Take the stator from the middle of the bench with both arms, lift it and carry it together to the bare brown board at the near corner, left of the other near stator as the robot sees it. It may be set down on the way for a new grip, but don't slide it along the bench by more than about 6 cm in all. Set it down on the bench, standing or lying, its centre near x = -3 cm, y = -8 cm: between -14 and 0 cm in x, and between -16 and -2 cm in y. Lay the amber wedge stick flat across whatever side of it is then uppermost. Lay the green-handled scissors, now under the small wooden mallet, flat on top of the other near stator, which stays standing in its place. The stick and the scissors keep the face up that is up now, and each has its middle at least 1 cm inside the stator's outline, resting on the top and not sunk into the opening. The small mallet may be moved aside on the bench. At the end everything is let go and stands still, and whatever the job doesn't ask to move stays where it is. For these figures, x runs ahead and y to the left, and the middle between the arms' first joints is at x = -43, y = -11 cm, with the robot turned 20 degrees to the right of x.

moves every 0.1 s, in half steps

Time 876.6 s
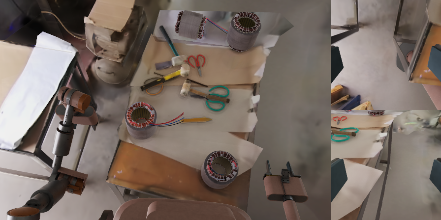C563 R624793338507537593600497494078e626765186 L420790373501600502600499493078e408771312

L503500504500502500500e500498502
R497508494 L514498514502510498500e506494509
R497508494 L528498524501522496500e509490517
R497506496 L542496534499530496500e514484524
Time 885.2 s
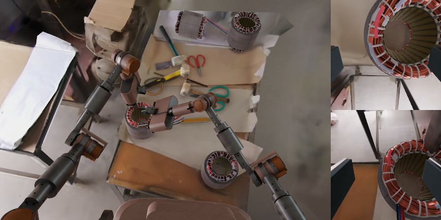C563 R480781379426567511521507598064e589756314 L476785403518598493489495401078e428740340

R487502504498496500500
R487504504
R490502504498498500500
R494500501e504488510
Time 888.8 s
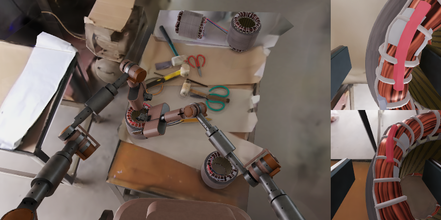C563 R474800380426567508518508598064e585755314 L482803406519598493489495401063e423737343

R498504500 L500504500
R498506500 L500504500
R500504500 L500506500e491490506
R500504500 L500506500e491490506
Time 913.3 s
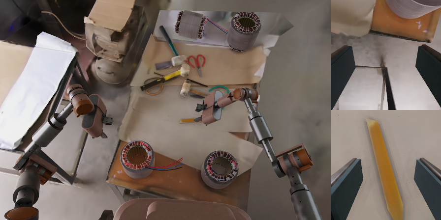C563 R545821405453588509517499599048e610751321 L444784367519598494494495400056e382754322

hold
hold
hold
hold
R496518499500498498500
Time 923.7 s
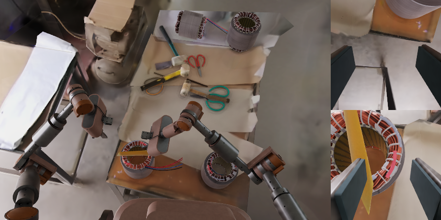C563 R487786355454588510516497599041e589754316 L444784367519598494494495400056e381754322

R539492528504502499500
R551494536
R560494545504502499500
R542496532
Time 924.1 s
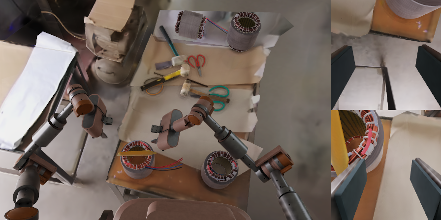C563 R496784362454588513517494598041e596754318 L444784367519598494494495400056e381754322

R541498530504500499500
R553500538
R562502544504502499500e534510494
R541502530e519512491
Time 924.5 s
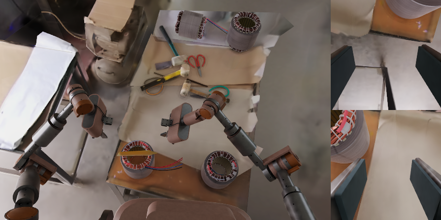C563 R506783370454587516516491598041e602754319 L444784367519598494494495400056e381754322

R539504528502502502500
R551506536504502501500
R562506542
R541504530
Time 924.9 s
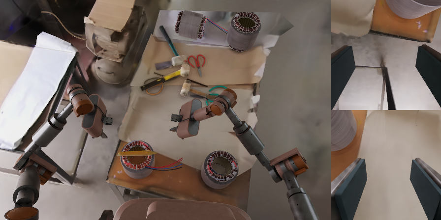C563 R516785376454587518517489598041e608756318 L444784367519598494494495400056e381754322

R541506530502502500500e513508494
R551508538504500499500e518512489
R558510543504502499500
R541508530
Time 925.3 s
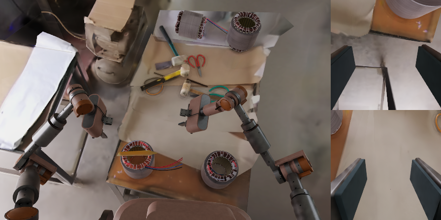C563 R525786383455587520517486598041e612757317 L444784367519598494494495400056e381754322

R541510528502502500500
R553514536504502499500
R560516543e520510489
R541512530502502500500e504510489
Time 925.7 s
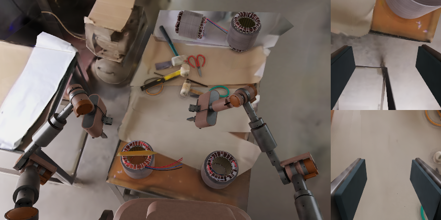C563 R535788390455586523517483597041e617757316 L444784367519598494494495400056e381754322

R539512528502502502500
R550516534
R559520541504502499500
R541514528
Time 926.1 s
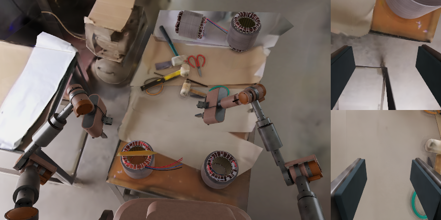C563 R544792397456586525517481597041e620758315 L444784367519598494494495400056e381754322

R539516526e505506493
R548520535504502499500e505506493
R556524541
R537516526
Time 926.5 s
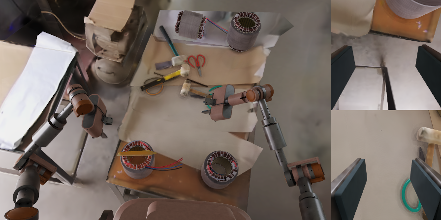C563 R553796403456586527518479596041e622758314 L444784367519598494494495400056e381754322

R539518526502502502500
R546524535
R553528540504502499500
R539522526e499502496
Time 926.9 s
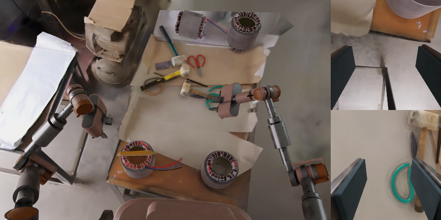C563 R562800410456585529518477595041e625758314 L444784367519598494494495400056e381754322

R536520524502502500500e497504496
R546526533502502502500
R555534538504502501500
R536522524
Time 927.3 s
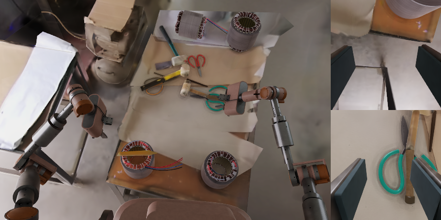C563 R571806416456584531519474595041e625757314 L444784367519598494494495400056e381754322

R536524524
R544530533502502500500
R548534535504504499500
R534526523
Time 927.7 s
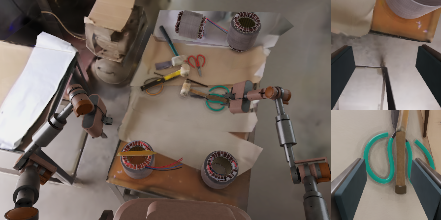C563 R578812422457584534519472594041e626755316 L444784367519598494494495400056e381754322

R528522520
R526520520502500502500
R525518518e489494506
R520516513e489496506
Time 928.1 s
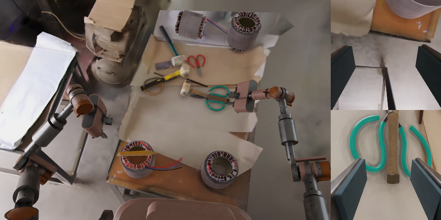C563 R584815425456583535519471594041e626754317 L444784367519598494494495400056e381754322

R514512510
R510508509502502500500
R510506509
R509508507
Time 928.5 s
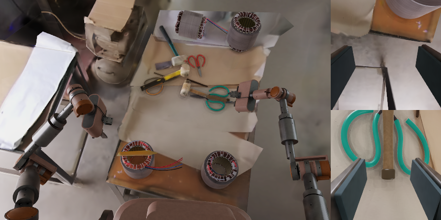C563 R587817427457583536520470593041e625753318 L444784367519598494494495400056e381754322

R509508507
R510506509
R507506507
R503502504
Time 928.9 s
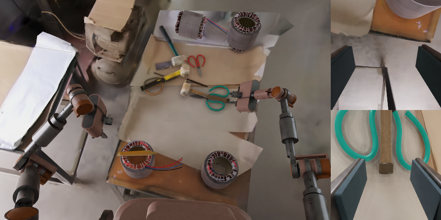C563 R588819428457583536520470593041e624751319 L444784367519598494494495400056e382754322

R500500500
hold
hold
R493516509501510504500
R486530514501516506500
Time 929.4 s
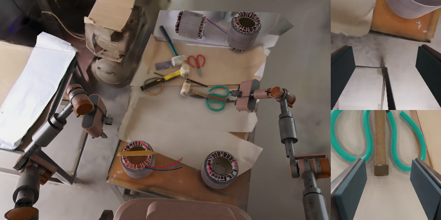C563 R588820430457582539524469592041e624751320 L444784367519598494494495400056e382754322

R484530513501516504500
R489524508500512502500
R492520503
R496520501
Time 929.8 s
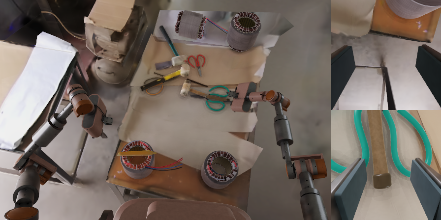C563 R586824432459581542531469590041e621752319 L444784367519598494494495400056e382754322

R498518500500502502500
R500514500
R500514502
R498516500
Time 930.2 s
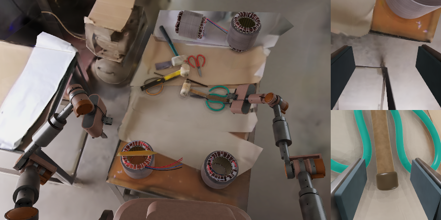C563 R586828432458580542532470590041e620752319 L444784367519598494494495400056e382754322

R498514500
R498510500
R500504500
hold
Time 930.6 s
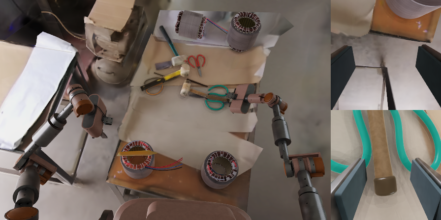C563 R585828433458580543533469589041e619751320 L444784367519598494494495400056e382754322

hold
hold
R500502498500502500460
R500502498500502500460
R500500500500500500479
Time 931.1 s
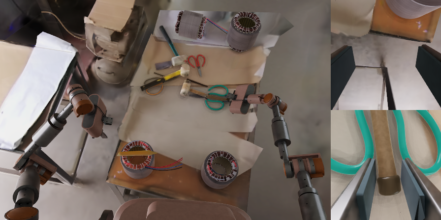C563 R585829432458580543533469589023e619752320 L444784367519598494494495400056e382754322

R500500500500500500479
R500500500500502500479
R503476495
R507450493
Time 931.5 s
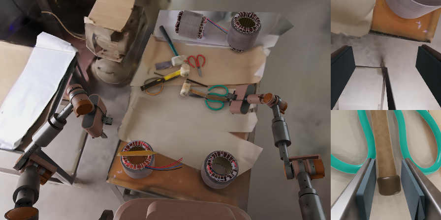C563 R585827431459581542533470590023e620753319 L444784367519598494494495400056e382754322

R511438492
R511436494
R506460497
R502486502
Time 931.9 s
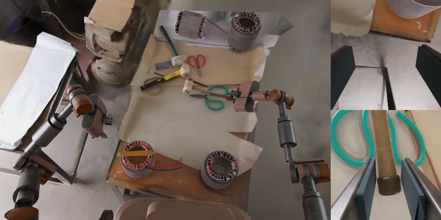C563 R587818430459581542532470590023e625755316 L444784367519598494494495400056e382754322

hold
hold
hold
hold
R480502477
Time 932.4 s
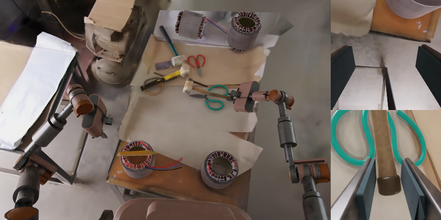C563 R587818429459581543533470589023e625756315 L444784367519598494494495400056e382754322

R462506454
R456510440
R471508460
R471508462
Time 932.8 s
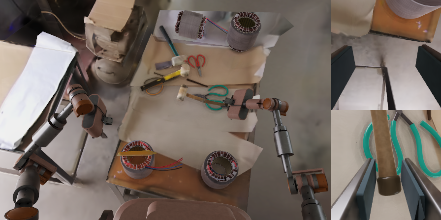C563 R579819420459581542533470589023e625764307 L444784367519598494494495400056e382754322

R466510453
R456512444
R471512462500498500490
R474514468
